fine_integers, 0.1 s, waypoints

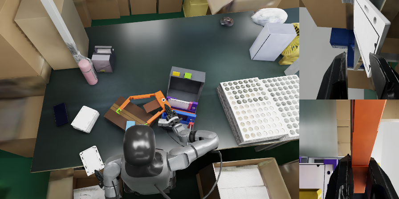R 332 -123 168, 93 38 0, 0 0 100, 14. L 10 292 18, 76 65 4, 6 -2 -100, 28. Camera -131 -30 1120, 47 0 -88, -5 -100 -2
33182,-12271,16828,10020,14937,14876,1392,955,29201,1817,-14527,6245,-7303,2753

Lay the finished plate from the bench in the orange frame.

33186,-12242,16855,10020,14946,14880,0,162,28824,1028,-14679,6689,-7144,2800
